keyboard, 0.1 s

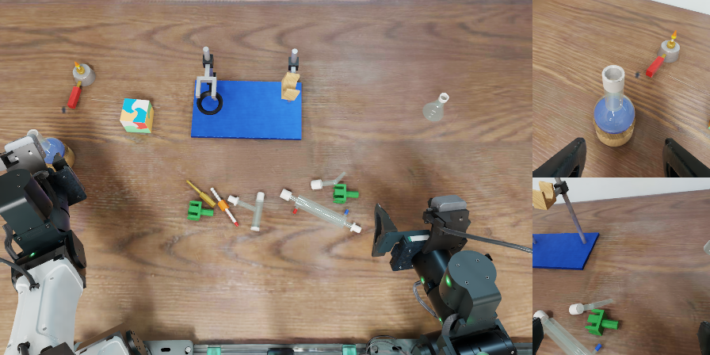R 230 741 201, -21 37 91, 97 18 15, 92. L -366 764 283, -36 50 79, 90 -2 43, 47. Camera 906, 1 95 32, 100 -1 0

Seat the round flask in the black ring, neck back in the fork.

R> a5 f3 s1 k3 j3 L> a4 f6 w8 k1 l1 x1
